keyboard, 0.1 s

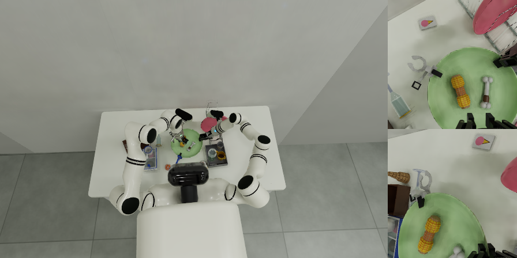R 29 1324 614, -57 82 2, 80 55 22, 5. L -83 1230 560, 7 99 13, 86 1 -51, 21. Camera 1438, -1 89 46, 100 1 0

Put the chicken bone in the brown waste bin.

R> x5 L> d6 r1 s1 e1 x1
